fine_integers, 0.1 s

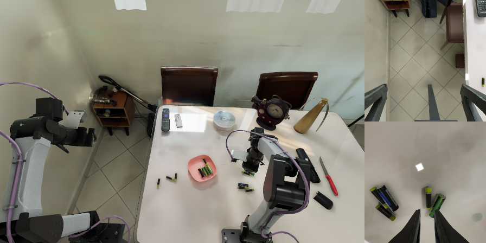R 297 -358 60, 0 -1 -100, 92 -39 1, 16. L 277 356 305, 48 1 -88, -1 -100 -2, 90. Camera -109 -49 885, 64 2 -76, 4 -100 0
29675,-35834,6009,26090,17277,-36,1600,27699,35615,30520,-30289,251,-7816,8960

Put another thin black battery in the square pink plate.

29691,-35834,4619,26052,17329,-26,1622,27687,35620,30520,-30292,246,-7814,8960
